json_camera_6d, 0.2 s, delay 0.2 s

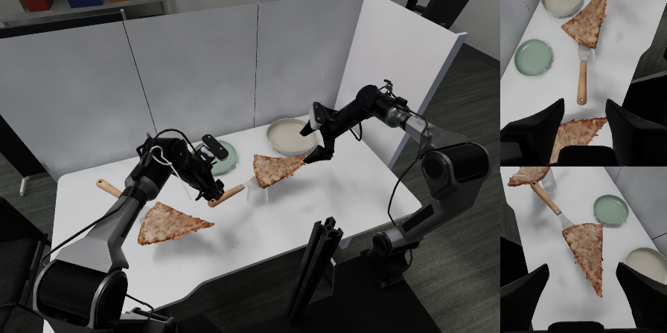R 166 -61 839, -63 47 62, 2 -79 61, 99. L -99 47 728, 26 34 90, 67 61 -42, 59. Camera 822, 0 -66 -75
{"right": {"position": [0.166, -0.061, 0.839], "rotation": [-0.779, -0.395, -0.486, 0.018, -0.790, 0.613], "gripper": 0.099}, "left": {"position": [-0.099, 0.047, 0.728], "rotation": [0.693, -0.718, 0.065, 0.671, 0.609, -0.423], "gripper": 0.059}}

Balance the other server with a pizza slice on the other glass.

{"right": {"position": [0.166, -0.061, 0.839], "rotation": [-0.780, -0.395, -0.486, 0.018, -0.790, 0.613], "gripper": 0.100}, "left": {"position": [-0.101, 0.045, 0.711], "rotation": [0.680, -0.733, 0.010, 0.674, 0.620, -0.402], "gripper": 0.060}}
